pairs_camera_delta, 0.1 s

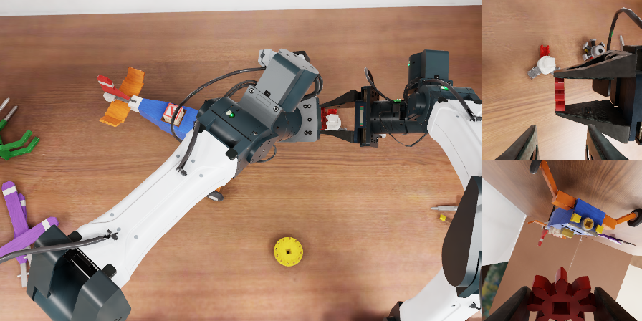R 154 -75 819, -87 -1 49, -2 100 -1, 43. L 106 -74 744, 48 -16 86, 88 3 -48, 34. Camera 904, -1 -36 -93

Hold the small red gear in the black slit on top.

R: position x=-5 y=-3 z=-16 rotation rx=+0.9 ry=-1.5 rz=+0.5 grip=-43 | L: position x=+0 y=+0 z=+0 rotation rx=+0.0 ry=+0.1 rz=+0.0 grip=-1
